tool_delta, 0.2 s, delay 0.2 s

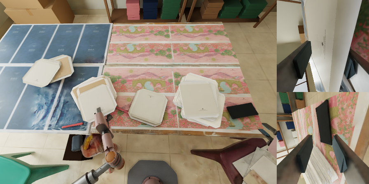R 617 652 107, 5 61 79, -3 79 -61, 32. L -250 701 214, -41 42 81, 19 91 -37, 39. Camera 757, -3 90 44, 100 3 0

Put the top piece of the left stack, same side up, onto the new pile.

R500500500500500500501 L500478493520500500482
